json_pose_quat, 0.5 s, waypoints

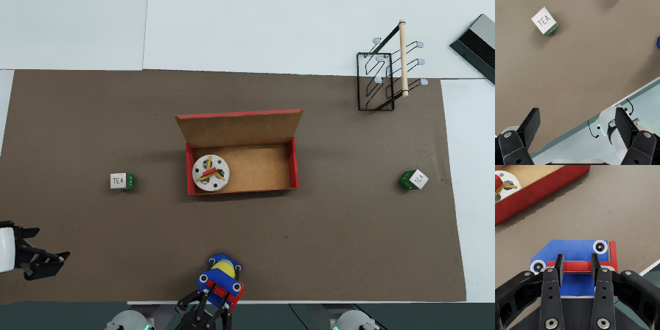R 236 63 231, 46 -36 -81, -54 -84 6, 36. L 362 427 303, -3 -6 -100, -55 -83 7, 88. Camera 458 11 882, 15 -2 -99, 1 -100 2
{"right": {"position": [0.236, 0.063, 0.231], "rotation": [0.115, 0.916, -0.258, 0.283], "gripper": 0.036}, "left": {"position": [0.362, 0.427, 0.303], "rotation": [0.035, 0.958, -0.285, -0.008], "gripper": 0.088}}

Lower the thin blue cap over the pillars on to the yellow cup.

{"right": {"position": [0.236, 0.063, 0.228], "rotation": [0.109, 0.914, -0.265, 0.288], "gripper": 0.000}, "left": {"position": [0.361, 0.427, 0.303], "rotation": [0.034, 0.959, -0.282, -0.009]}}
